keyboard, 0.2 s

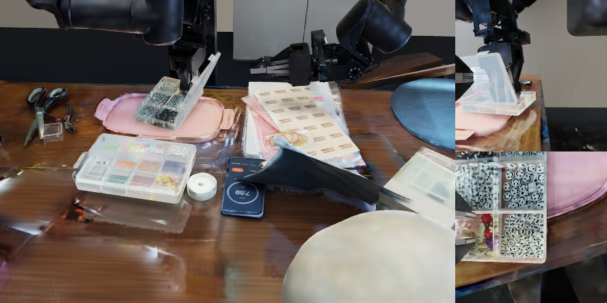R -87 573 923, 1 100 9, 36 -9 93, 21. L 67 498 898, -99 14 9, 14 99 -2, 0. Camera 613, 0 64 77, 100 0 0

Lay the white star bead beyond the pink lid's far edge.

R> f1 x21
